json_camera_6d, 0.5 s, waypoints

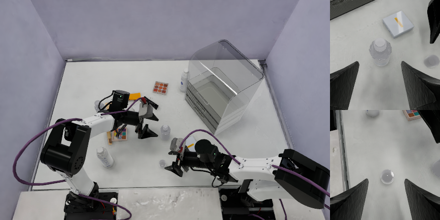R 15 204 897, -91 0 42, 24 -82 52, 60. L -38 72 958, 95 18 27, -1 84 -54, 74. Camera 951, 1 -52 -85
{"right": {"position": [0.015, 0.204, 0.897], "rotation": [-0.345, -0.577, -0.741, 0.240, -0.817, 0.524], "gripper": 0.060}, "left": {"position": [-0.038, 0.072, 0.958], "rotation": [0.323, -0.504, -0.801, -0.012, 0.844, -0.536], "gripper": 0.074}}

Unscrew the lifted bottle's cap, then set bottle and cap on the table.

{"right": {"position": [0.010, 0.197, 0.888], "rotation": [-0.316, -0.562, -0.765, 0.223, -0.827, 0.516], "gripper": 0.060}, "left": {"position": [-0.038, 0.063, 0.951], "rotation": [0.306, -0.494, -0.814, -0.015, 0.852, -0.523], "gripper": 0.074}}
